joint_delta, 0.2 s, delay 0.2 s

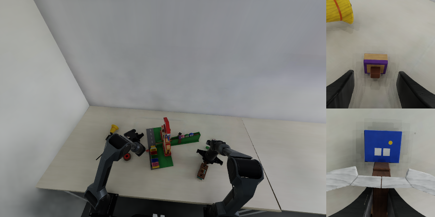R joints 1 104 -48 0 39 24, 285 -293 38, 1 0 -100, -42 -91 0, 16. L joints -29 129 -52 -79 -56 16, 416 266 36, 65 57 -50, 66 -75 -1, 50. Camera -93 -7 906, 69 4 -72, 10 -99 3

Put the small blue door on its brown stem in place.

R501506499503496498484 L500500500500500500501
